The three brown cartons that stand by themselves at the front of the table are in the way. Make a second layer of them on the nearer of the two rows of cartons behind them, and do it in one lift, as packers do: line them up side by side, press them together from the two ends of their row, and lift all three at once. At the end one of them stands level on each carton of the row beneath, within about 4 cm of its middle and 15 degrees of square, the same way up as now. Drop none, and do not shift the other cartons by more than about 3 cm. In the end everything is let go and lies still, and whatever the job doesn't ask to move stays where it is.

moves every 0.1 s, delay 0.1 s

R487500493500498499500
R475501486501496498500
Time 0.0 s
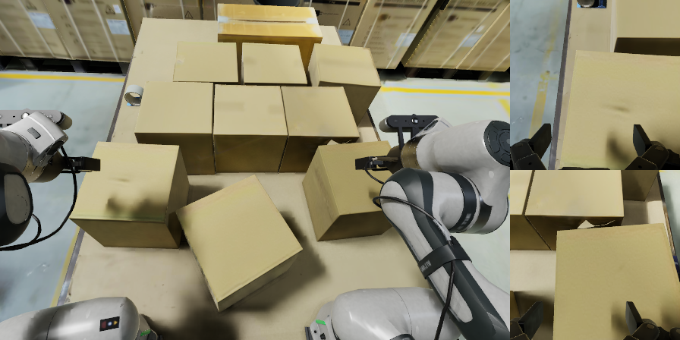C558 R591650350496588548600501507089e589601198 L404647339498587549600499505089e434601191

R462501478501494497500
R455501472501494497500
R454501470502495498500
R455501469502496499500
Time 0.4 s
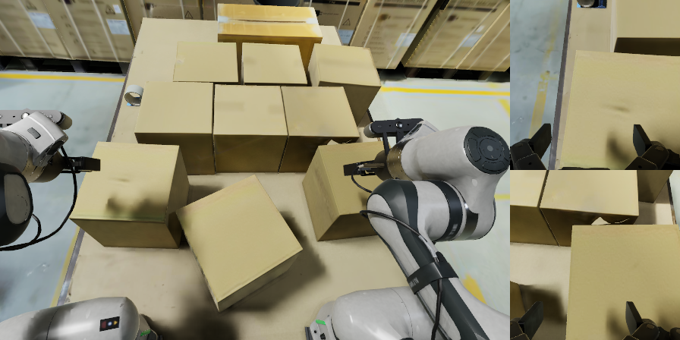C558 R580650345497588548599496513089e591606195 L404647339498587549600499505089e434601191

R456501468502496499500
R456502468501497499500
R466501474
R466502475501498499500
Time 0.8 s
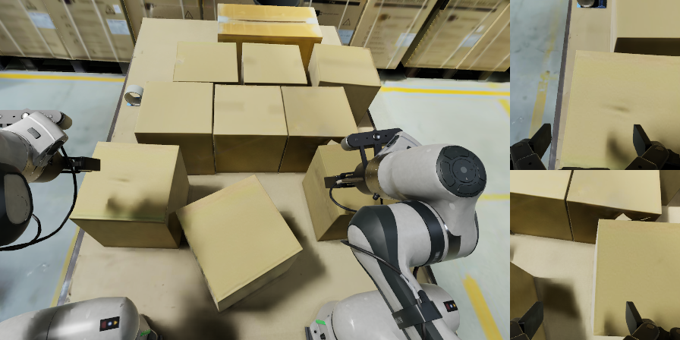C558 R568650337496587549598494518089e595614190 L404647339498587549600499505089e434601191

R465502474501497499500
R460503472501497499500
R467502476
R467503475500498499500
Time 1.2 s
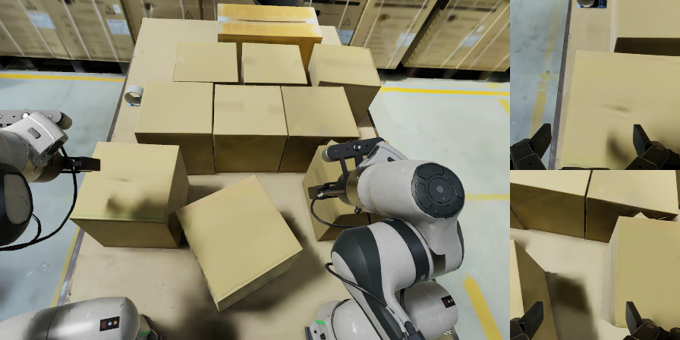C558 R557651331496586550597492522089e599619188 L404647339498587549600499505089e434601191

R466503473500498499500
R462504470500497499500
R470503475
R470503472500498499500
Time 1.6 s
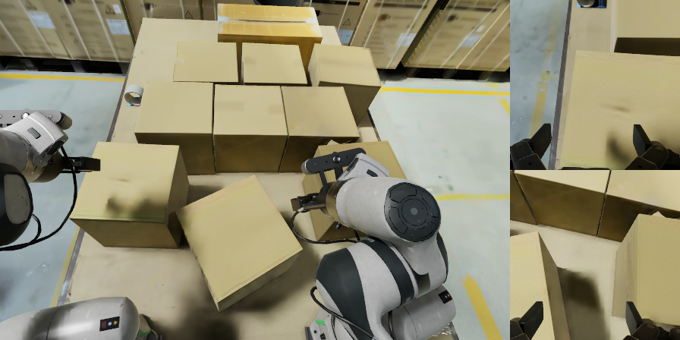C558 R547652325495586551596490525089e604622188 L404647339498587549600499505089e434601191

R470503470500498498500
R466503466500497498500e522507505
R472501471e519504505
R472501468500498499500
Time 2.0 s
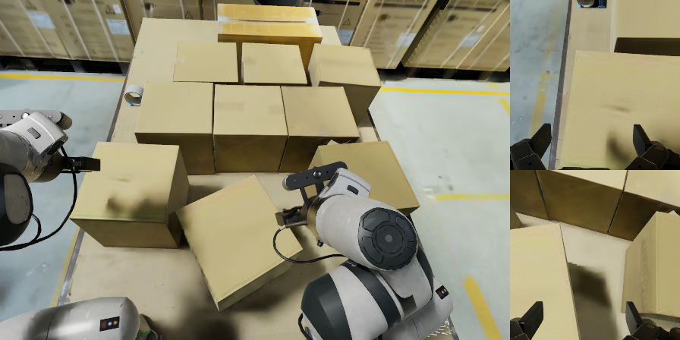C558 R538653318495585552595488529089e609624189 L404647339498587549600499505089e434601191

R471502465499498499500
R469503461500498498500
R475502467
R477503465500498498500
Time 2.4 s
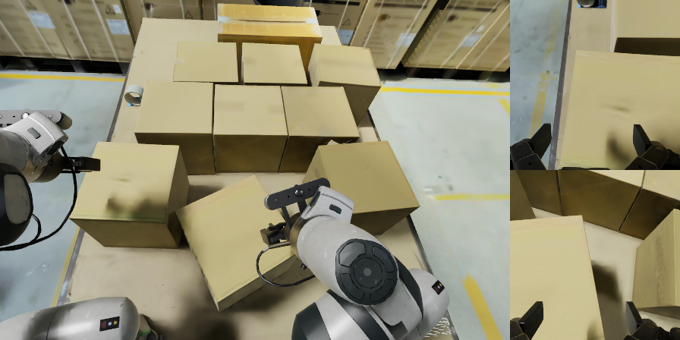C558 R530655309494585552594486533089e615625191 L404647339498587549600499505089e434601191

R477504463500498498500e515500508
R475506458500497498500e517499509
R479505464
R479506461499498498500
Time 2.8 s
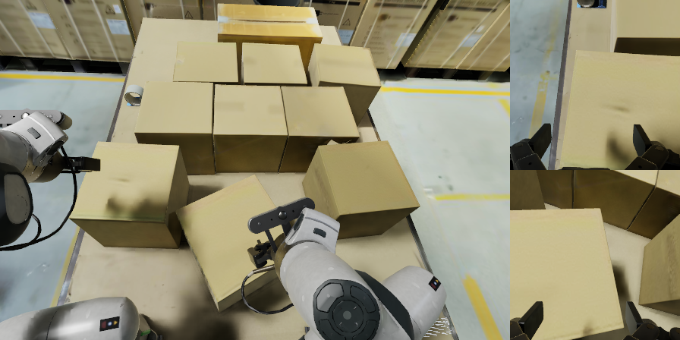C558 R524656301494584553592484536089e619626193 L404647339498587549600499505089e434601191

R479507460499498497500
R477508456499498497500
R481507463499499497500
R481512463498499497500
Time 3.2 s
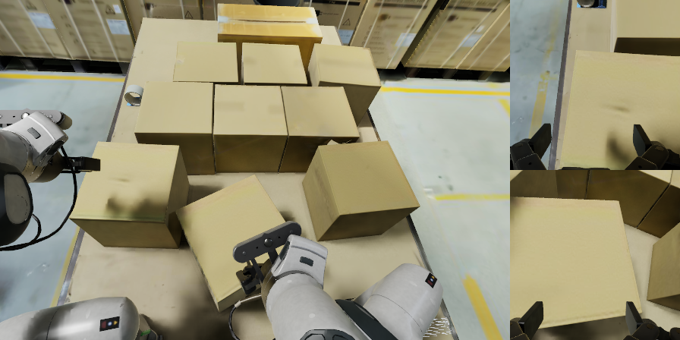C558 R518658289493584554590482540089e624627195 L404647339498587549600499505089e434601191

R481517462498499497500e504487508
R479522458498498496500e503486508
R483519465498499497500
R487527471498498497500
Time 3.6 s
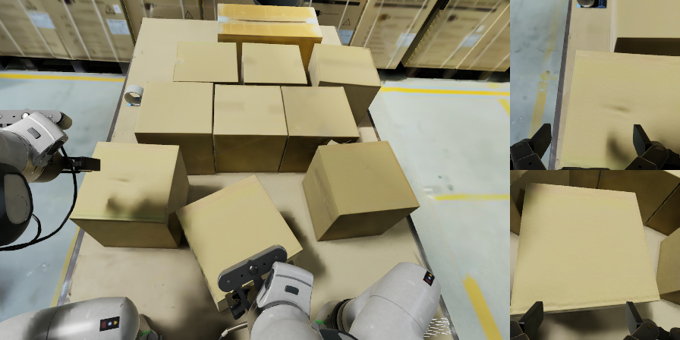C558 R513663280493583555588480542089e625626196 L404647339498587549600499505089e434601191

R489534478499498497500
R490543481499497497500
R492536487
R495540493500498498500
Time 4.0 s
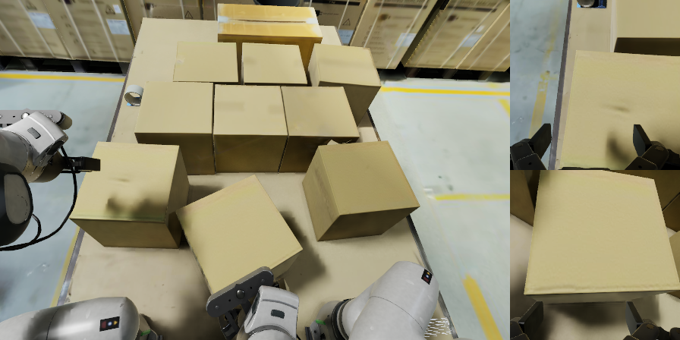C558 R510672274494584554586477546089e627624198 L404647339498587549600499505089e434601191

R497543496500498499500
R497550498500497498500
R499541499
R499542499e496492501
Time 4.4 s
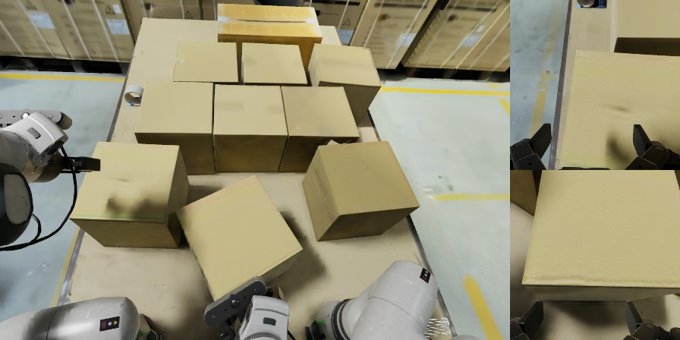C558 R509684274494583555584475548089e627623199 L404647339498587549600499505089e434601191

R499544498499499500500e493490500
R499546498499499500500
R500536500
R500531500
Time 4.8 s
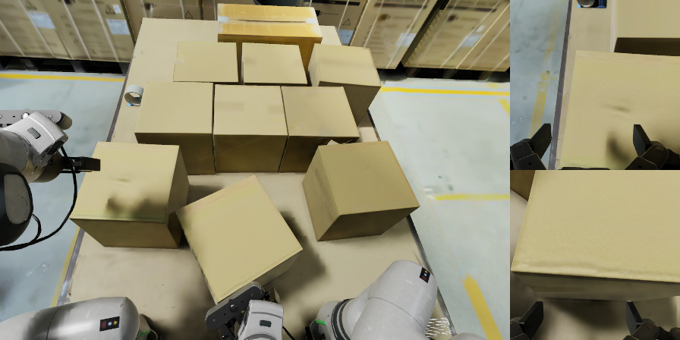C558 R509695274493583555582474550089e625620199 L404647339498587549600499505089e434601191

R499528499
R498527499
R499525499e486496493
R499521500e487499492
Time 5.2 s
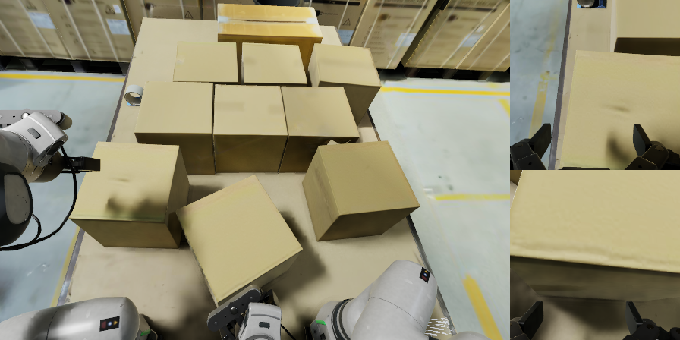C558 R510702273492584554582474551089e624618199 L404647339498587549600499505089e434601191

R498517502
R498513503
R498513503
R498513503
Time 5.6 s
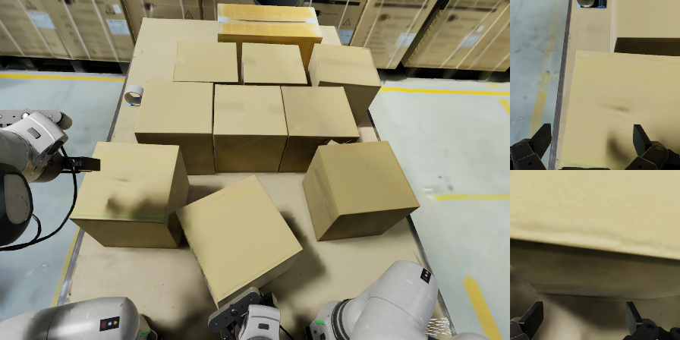C558 R510706273492583555582474551089e622618198 L404647339498587549600499505089e434601191

R498514503e487501491
R498512503e488504491
R498508503
R497505503
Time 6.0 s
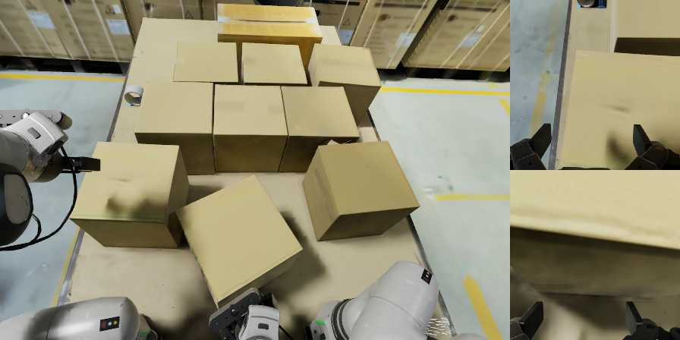C558 R510709273493584554583475550089e621618198 L404647339498587549600499505089e434601191

R497502503
R496502502
R496501502
R496501502
R496501502
R496501503
R496501502
R497501502
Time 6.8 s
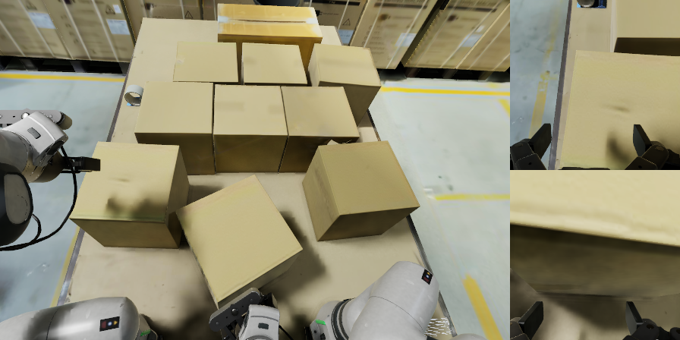C558 R510709273493584554583475550089e621618197 L404647339498587549600499505089e434601191

R497501502
R497501501
R497501501
R497501501
R497501501
R497501501
R497500501
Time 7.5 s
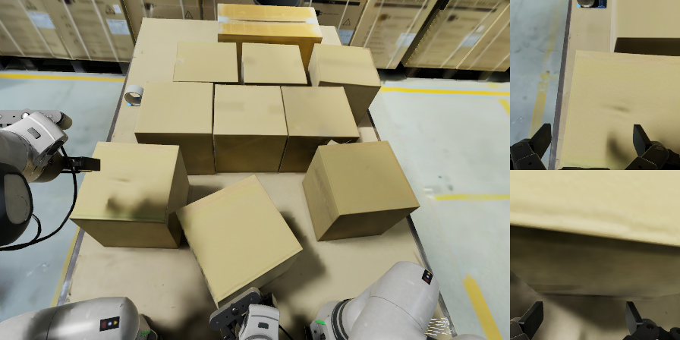C558 R510710273493584554583475549089e620618197 L404647339498587549600499505089e434601191

R497500501
R497499501
R498499500
hold
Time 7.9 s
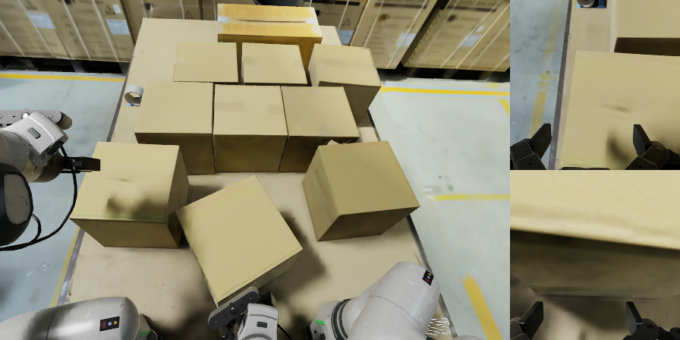C558 R509710274493584554583475549089e619619196 L404647339498587549600499505089e434601191

hold
hold
R497504504
R494509509
R492511514501499500500
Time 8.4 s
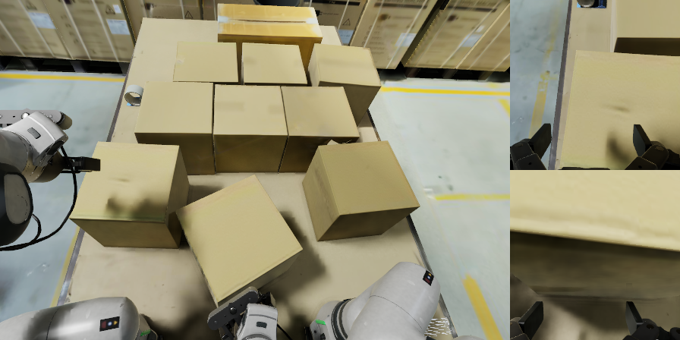C558 R508710274492583555583475550089e617619195 L404647339498587549600499505089e434601191

R492512516501499500500
R490509515501501501500e470499488
R488507513501503502500e470502487
R483504517501506503500
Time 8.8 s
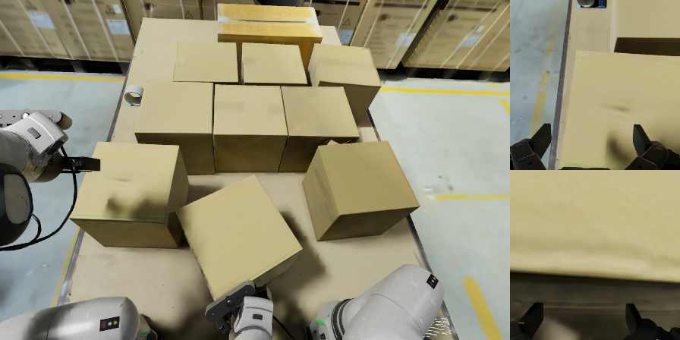C558 R506713279492582556584475549089e610619192 L404647339498587549600499505089e434601191

R479501523501508504500
R475500532500510505500
R472499538500512506500
R472500542500514506500e426503489
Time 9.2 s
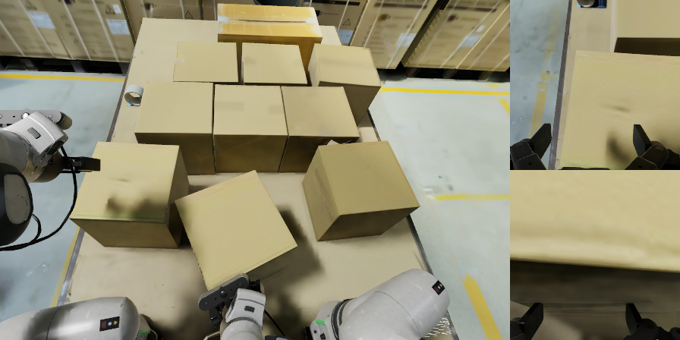C558 R500713286493581558589479541089e597620188 L404647339498587549600499505089e434601191

R472501544499515506500e425504494
R474501544499515506500
R475500546500514506500
R477499547501514506500
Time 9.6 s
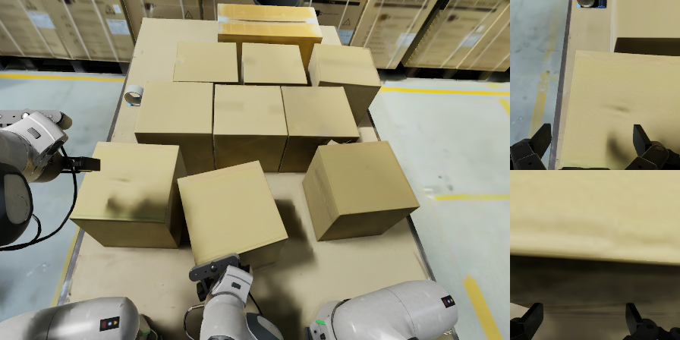C558 R492713299497582558595484527089e576621186 L404647339498587549600499505089e434601191

R479498545501513506500
R485498533501510505500
R487498530502509505500
R489498526502508505500
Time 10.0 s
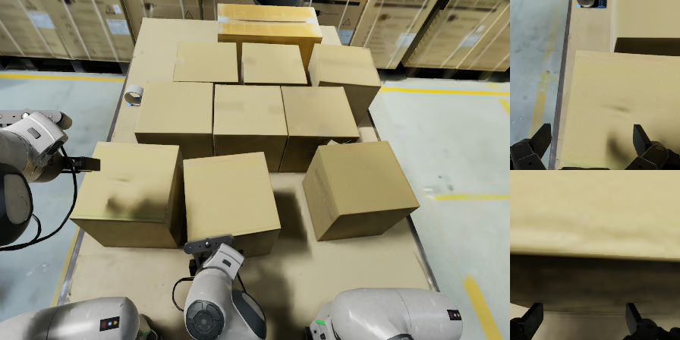C558 R488714310500582557598489516089e560621189 L404647339498587549600499505089e434601191

R491497524502507504500
R492496523503507504500
R493496521503506504500
R494496519503506503500
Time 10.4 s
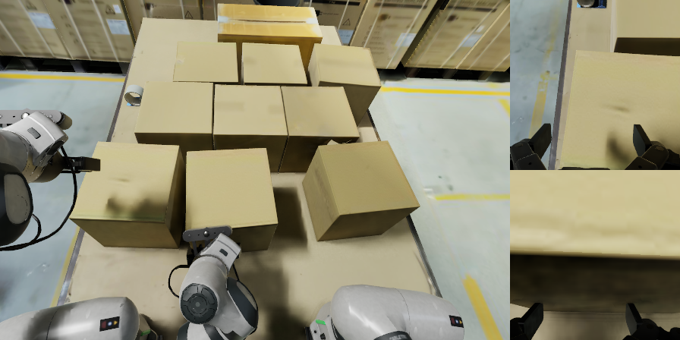C558 R486714316501582557599491511089e553622191 L404647339498587549600499505089e434601191

R495496517503505503500
R496496513503504503500
R496496513503504503500
R496496513503504503500
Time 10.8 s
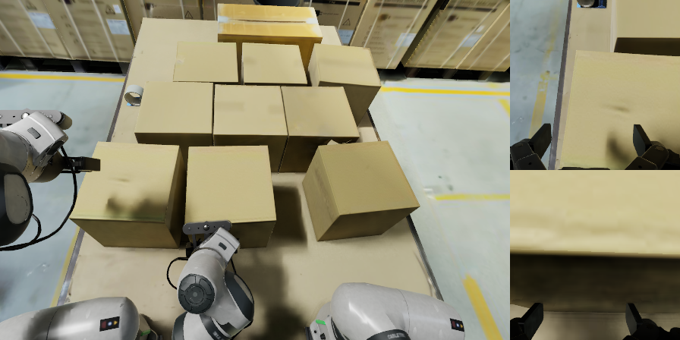C558 R485714319502582557599493508089e549622193 L404647339498587549600499505089e434601191

R496495514503504503500
R497495513503504502500
R497495510503503502500
R497496508503503502500
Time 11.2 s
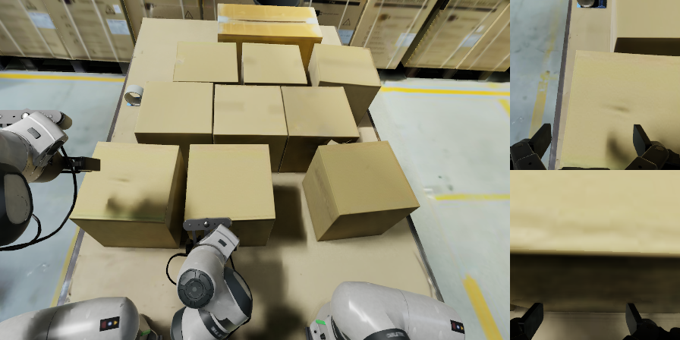C558 R485714321502582557600494506089e547622194 L404647339498587549600499505089e434601191

R498496506503502502500
R498496505503502501500
R498496505503502501500
R498496504503502501500
R498496504503502501500
R498496504503502502500
R498496504503502502500
R498496504503502502500
R498496504503502502500
R498496504503502502500
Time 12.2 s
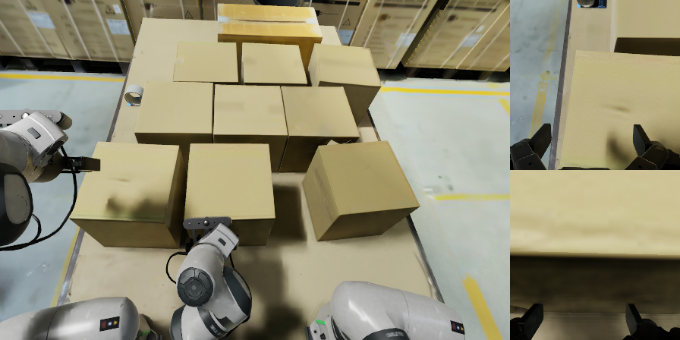C558 R485714322502582557600494505089e547622194 L404647339498587549600499505089e434601191

R498496504503502501500
R499496503
R499497502
R499497501
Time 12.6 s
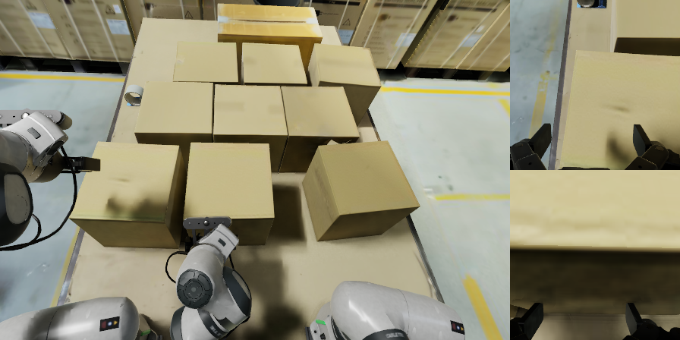C558 R484714322502581559600495504089e547623194 L404647339498587549600499505089e434601191

R500498501
R500498500
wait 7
R502487494 L496502502503504500500
R503476488 L493504504505509501500
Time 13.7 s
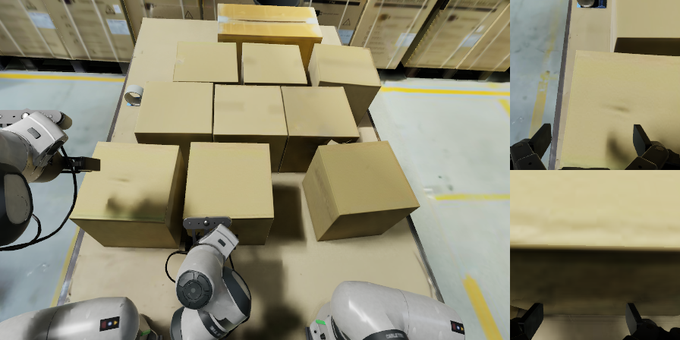C558 R484713323502580560600495503089e548624193 L404647339498587549600499505089e433601191

R507464482 L490505505507512501500
R510457477 L490506506508513501500
R513461476 L493505506508512500500
R517461479497499500500 L495504506508511501500
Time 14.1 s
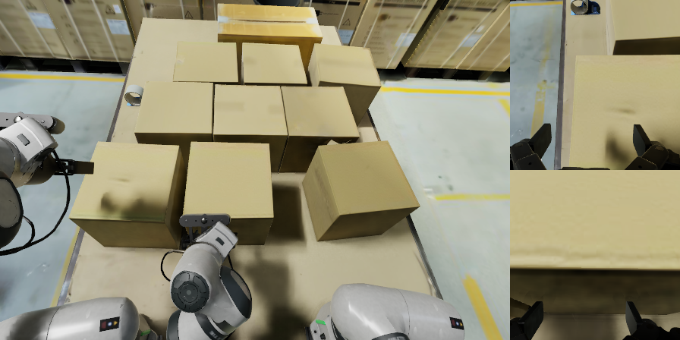C558 R484701320501580560600496503089e554623190 L400649341503584554600500495089e431601190

R520461483496500499500 L495504506508511501500
R522459486495500499500 L495503505508511501500
R520468489495500499500 L497502504506509501500
R520469489494499499500 L497502504506509501500
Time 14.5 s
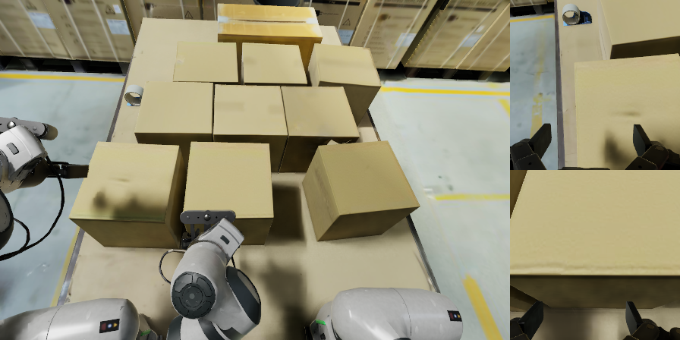C558 R487687317500581559600498502089e562622188 L397651342508581558599500486089e427601189

R522469489493498498500 L496502505507509502500
R524465489493497498500 L494503506507510502500
R521472489493497498500 L496503505506509501500
R525475490493497498500 L496503506506509501500
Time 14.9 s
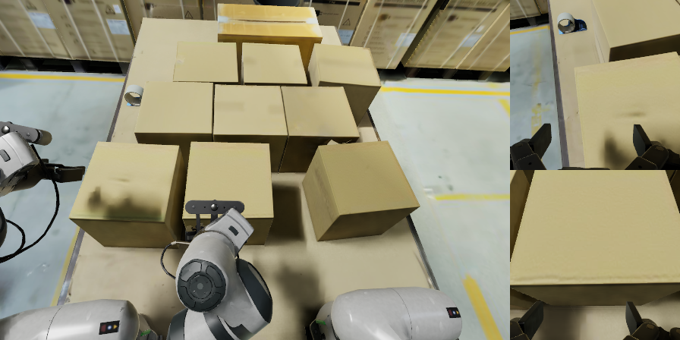C558 R491675316500583556600499502089e567620187 L394652343512578561598502479089e424602189

R530476492492497497500 L495503507506509501500
R536474494492497497500 L493504508507510501500
R531481494493497498500 L494504507506508501500
R535485496492496498500 L494504508506509501500
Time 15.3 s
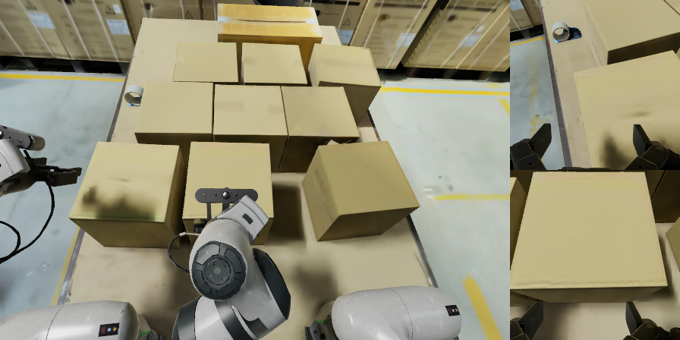C558 R498665316500585553600500502089e571619187 L392653344516575564596504471089e419603188

R540489497492496498500 L493505508506509501500
R546488499492496497500 L492505509506510501500
R540493498492496498500 L493504508505508501500
R541496499492496498500 L493504509505508501500
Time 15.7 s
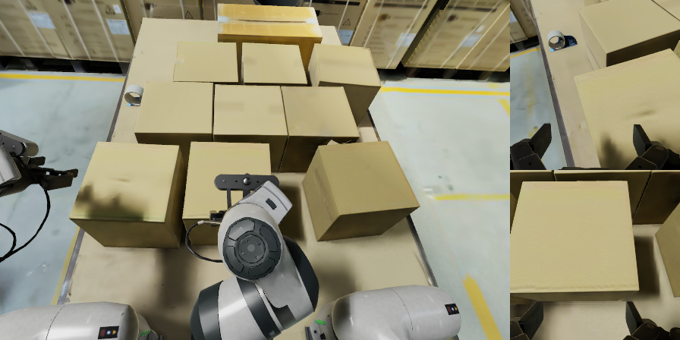C558 R508657317499587550600500502089e575619187 L390655345521571567593505464089e414603189

R543498500492496498500 L491504509505509502500
R548498501492496498500 L489504510506510502500
R541502500492496498500 L490502509505508502500
R542503501492496498500 L489503510505508501500
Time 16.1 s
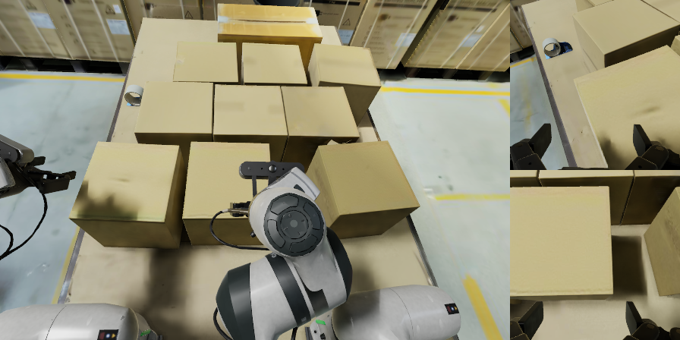C558 R519652319498588547600501502089e577619187 L387657346526568568590508458089e409603189

R543505502491496498500 L489503510505509502500
R548504504491496498500 L487505511506510502500
R541506503491496498500 L489504510505508501500
R542506505491496498500 L489504510505508501500
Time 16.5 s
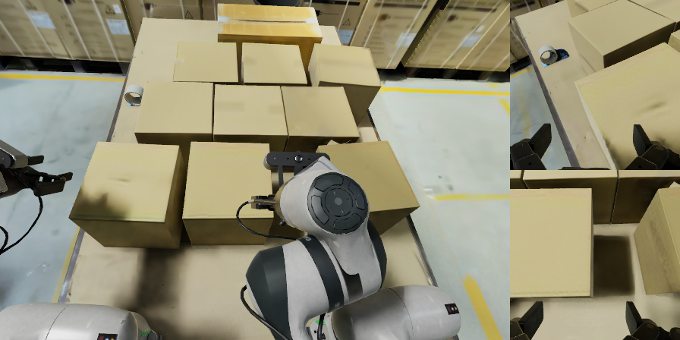C558 R530650321498590543600501502089e579618187 L384660348531565569587511451089e403604190

R544506506491496498500 L489505510505508502500
R549505507491496498500 L487507511506509502500
R541507505491496499500 L489505510505508502500
R541509505495492499500 L489506510505508501500
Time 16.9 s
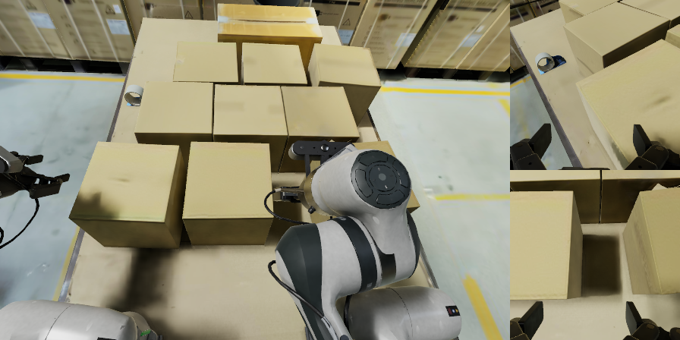C558 R543647325497592540600502502089e578617187 L382662349536562570583513446089e397605191

R542510506499487499500 L489507510505509502500
R546510507502484499500 L488509510506510502500
R538511506503486499500 L490508509505508501500
R538512507504485499500 L491508509505508501500
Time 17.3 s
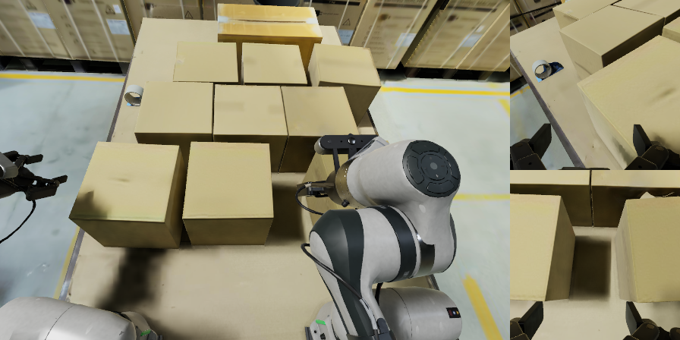C558 R555645327493590542599502511089e580619187 L379665350540559570579517440089e391607193

R540514509505484499500 L492509508505509501500
R545514512506483499500 L491510508506510501500
R537516510504485499500 L493508507505509501500
R537517510505485499500 L494508507505509501500
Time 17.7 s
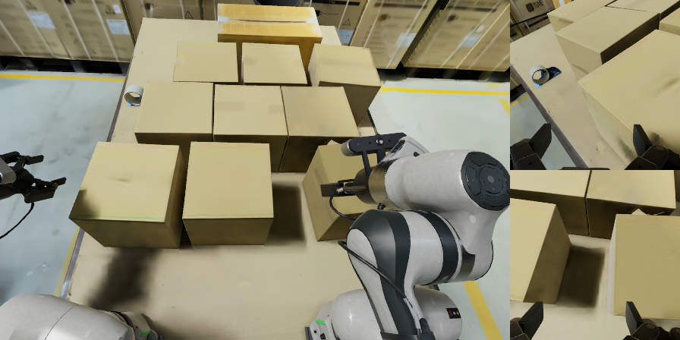C558 R567643330488587548597501523089e582623185 L377669352544557570574521436089e385609195

R538518511505484499500 L496507506506510500500
R542518512506482499500 L496509506507511500500
R534519510504485499500 L497506505506510499500
R533521511504484499500 L498506505506511499500
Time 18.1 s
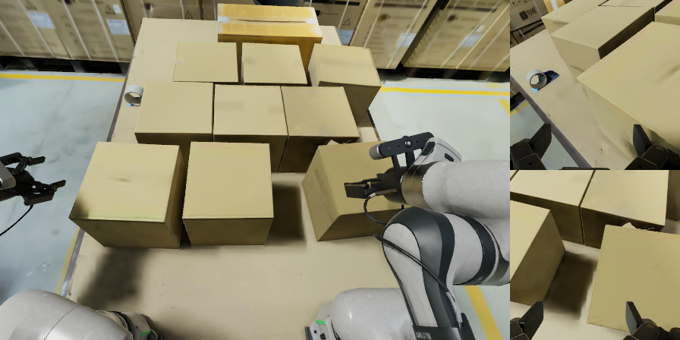C558 R580643334481582554594499534089e584625184 L375673353548554569570524432089e380612197

R534522512505483499500 L498506505507511499500
R539523514506482499500 L498508505507512499500
R530523512503485499500 L499506504506510499500
R530525514503484499500 L500507504507511499500
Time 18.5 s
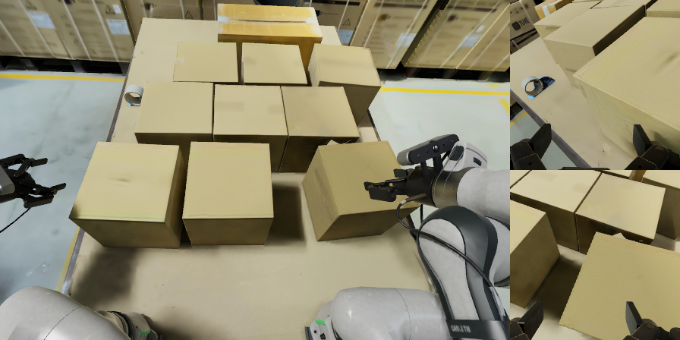C558 R591643337474577559590496544089e586625184 L374677353553552567564528428089e375615198

R532526515503483498500 L500508504507511499500
R538526517504482498500 L500510504507512499500
R531524515502485499500 L500507504506510498500
R532524516502484499500 L500507505507510498500
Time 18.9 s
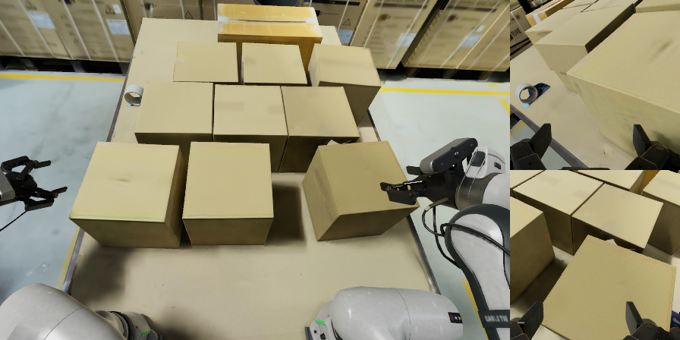C558 R603646340468571562584492553089e590622186 L374681354558549565558531425089e370619200

R533523518503483498500 L501508505507511499500
R535524520504481498500e553472525 L501510504508512499500
R526522519502483499500e551476524 L501508504507510499500
R526522520503482499500 L501508504507510498500
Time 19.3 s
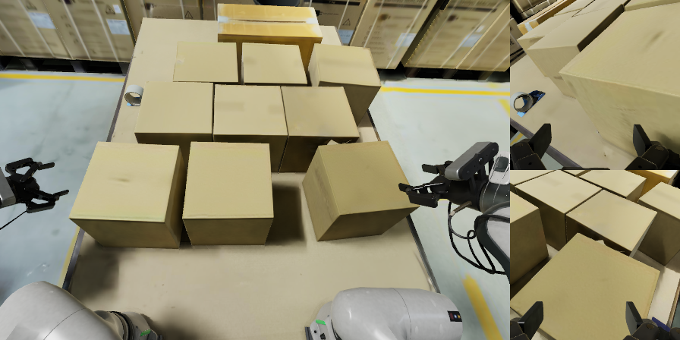C558 R616648342462567564578487561089e598618188 L374685354562547563552536422089e366624201

R527522521504481499500 L502509504507511498500
R533523522505480498500 L502511504507512499500
R525522519503483498500 L501509504506510499500
R525525520503482498500 L501509505507510499500
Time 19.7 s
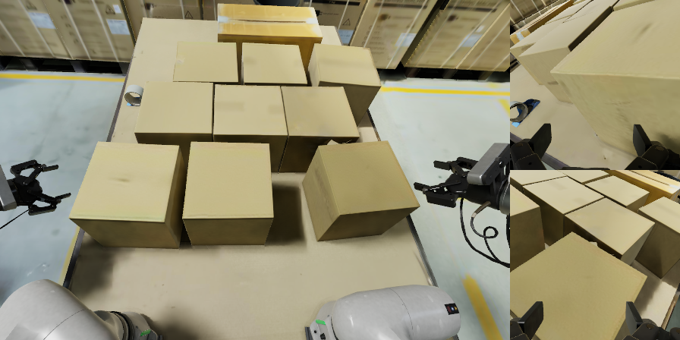C558 R627650347454561565571482568089e610617193 L374689354567544560545539420089e363628203

R524527520503481498500 L502510504507510499500
R528530521504479498500 L502512503508511499500
R520528518503481498500 L501510503507510498500
R517532520503481498500 L501510504507510498500
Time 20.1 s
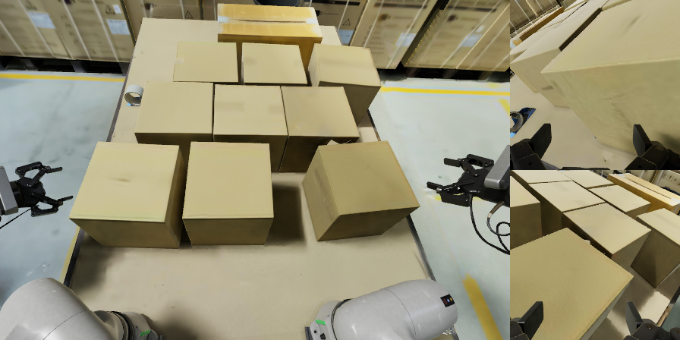C558 R639654351446556563563477574089e623618199 L375692354571542556539544419089e360632205

R514537521504480497500 L502510504507510498500
R515542522505479497500 L502512504507511499500
R510537519504481498500 L502510504506510499500
R504539520505481498500 L501510504506510499500
